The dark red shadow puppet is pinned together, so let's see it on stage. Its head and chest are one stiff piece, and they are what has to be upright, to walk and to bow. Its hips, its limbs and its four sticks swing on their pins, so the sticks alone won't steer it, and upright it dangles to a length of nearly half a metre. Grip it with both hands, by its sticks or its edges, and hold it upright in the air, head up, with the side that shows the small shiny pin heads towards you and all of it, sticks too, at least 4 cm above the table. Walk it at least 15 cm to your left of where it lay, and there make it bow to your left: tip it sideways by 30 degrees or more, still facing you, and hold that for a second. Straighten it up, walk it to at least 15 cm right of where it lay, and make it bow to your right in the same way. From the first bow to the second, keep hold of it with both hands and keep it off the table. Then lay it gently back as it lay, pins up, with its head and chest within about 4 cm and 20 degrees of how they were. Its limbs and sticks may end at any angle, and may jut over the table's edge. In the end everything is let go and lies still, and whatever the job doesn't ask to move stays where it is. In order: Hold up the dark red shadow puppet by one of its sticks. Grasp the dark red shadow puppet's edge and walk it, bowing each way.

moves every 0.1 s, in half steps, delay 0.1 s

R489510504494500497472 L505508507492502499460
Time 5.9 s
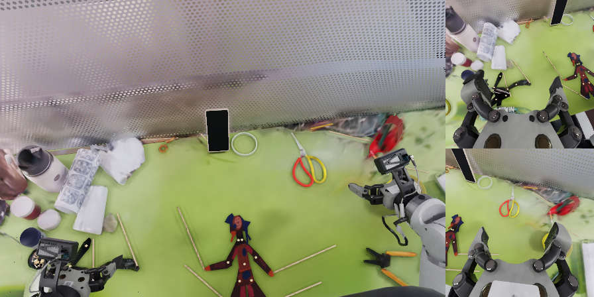C564 R597701327468558575592500540121e611695208 L431697278510558581599499489121e457685160

R476520508490500496472 L508516511482506497460
R461528514485498494481 L517520523474510496460
R453536515481500491500 L518524529471512493460
R445536516481498491500 L523526532469512493460e404482560
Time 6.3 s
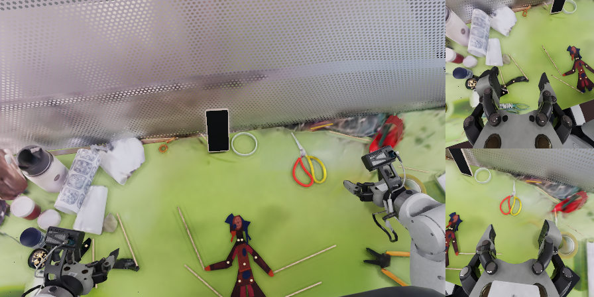C564 R593707329471566569592499540093e610695213 L434701280515569571599494485071e449685167

R439538515481498493500e501494549 L521530532467510493467e399472561
R437540515479498493500e502492551 L522534530466512495483
R439542513479498491500 L523534532469510493493
R460524510487498494500 L516520525483506495500e446472546
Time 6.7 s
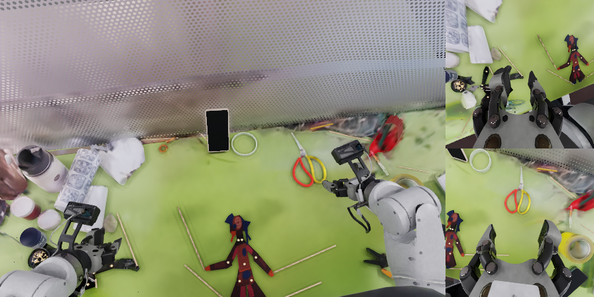C564 R581716331475578558592500540093e609694222 L438708286524583551597484481032e433682180

R454524507488498496500 L517520523483504495500e445466540
R446532506485500494500e492492541 L519532521474506496500
R441532503485500494500e494490542 L522528526479506495500
R447530502485498492500 L524526528483504493500e475478555
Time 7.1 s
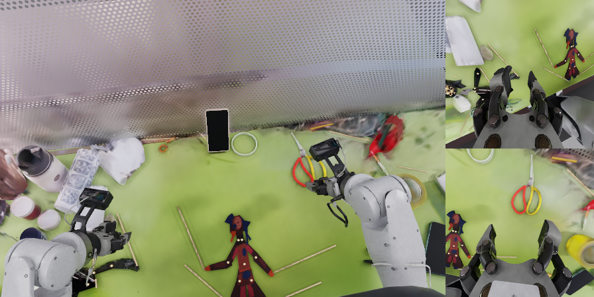C564 R572722332478584549592500540093e605693229 L442713290529588537595477480031e425678191

R441532499485500494500 L528532529483502493500e475474555
R432534497485500494500 L522536528480502497500
R429532491486500496500e470492534 L526532528484494496500
R429530489486500496500e473490530 L530530529490488496500e500492536
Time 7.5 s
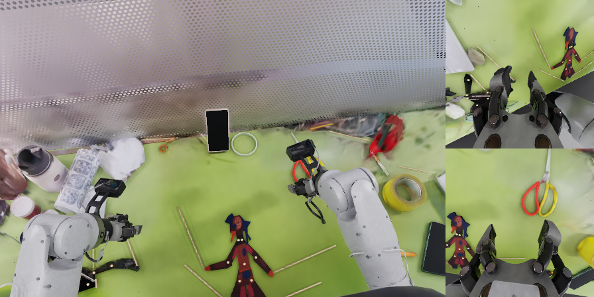C564 R560729331483590540592500539093e599692236 L447719296533591526594471483031e423675202

R435530488487500494500 L530534527492486497500e494488527
R432528483490502496500 L527534522494480499500
R428526479492502499500 L529532523498474500500
R444520481492500499500 L526526518500480500500
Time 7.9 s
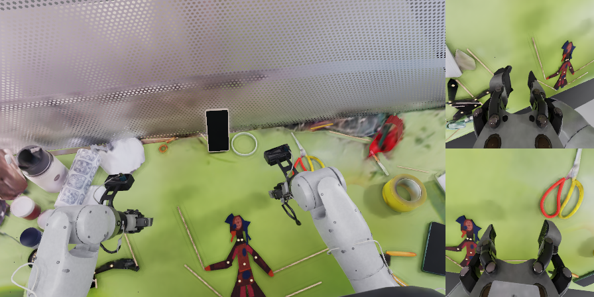C564 R549735329487593533593500538093e594691240 L452725301531591525595469496031e424674207

R447516480494500499500e480496511 L526528514498478500500e501500506
R439516474496502497500e481496507 L528530518498468500500e503500507
R455512479 L519520509500482502500
R455510477 L523520510500482500500
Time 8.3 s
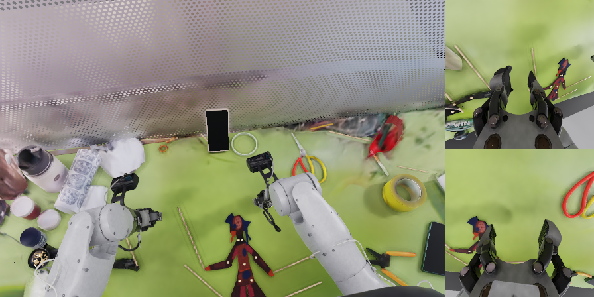C564 R537740323489595529593500537093e588690241 L458731305526592531594468516031e427676208

R448512472500504500500 L526524516500472500500
R450512470 L529522509500480500500
R453510466 L525522508500484500500
R455510465 L523522510500482500500e517510507
